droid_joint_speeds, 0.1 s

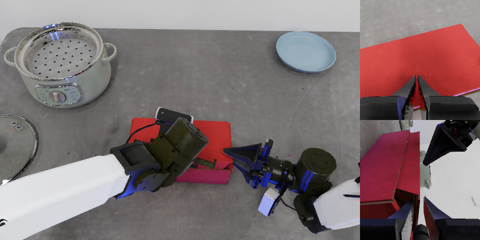R joints 8 103 21 78 -55 -85, 316 -109 106, 42 90 -7, 17 0 99, 12. L joints -52 97 70 -25 -26 -25, 324 0 123, 65 -17 -74, -30 -95 -4, 0. Camera 1 9 689, 57 -1 -82, -1 -100 1

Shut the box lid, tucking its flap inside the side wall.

[-0.52, -0.39, -0.30, -0.23, -0.50, -0.08, 0.80, 0.01, 0.00, 0.04, -0.06, 0.02, -0.01, 1.00]
